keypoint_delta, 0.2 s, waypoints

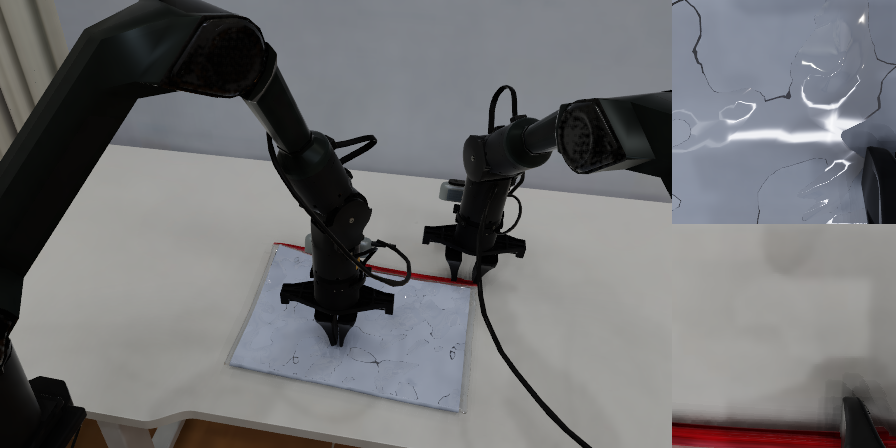R 198 622 658, -3 100 9, 99 4 -16, 24. L 3 615 530, 1 100 0, 99 -1 -16, 0. Camera 635, 0 62 78, 100 0 0

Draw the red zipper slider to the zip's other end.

R529515489512503484503500485 L490515501494500498494499498
